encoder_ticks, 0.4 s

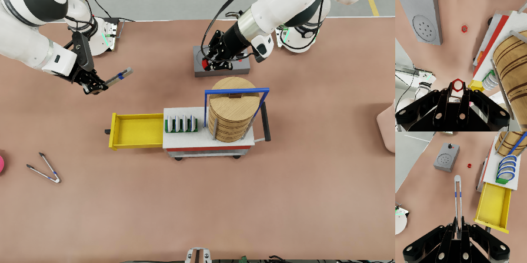R joints 15 -14 1 -137 25 118 -108, 408 -320 278, -14 34 -93, 93 37 0, 16. L joints -51 -8 2 -134 -46 147 -117, 355 48 324, 1 -62 -79, 97 18 -13, 32. Camera 829 27 933, -35 -2 -94, 0 100 -2
2217,1885,2057,492,2338,3396,819,16,1470,1958,2071,524,1524,3723,720,32

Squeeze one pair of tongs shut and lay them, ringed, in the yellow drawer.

2221,1887,2057,497,2337,3397,828,0,1428,2042,2039,599,1311,3798,758,0
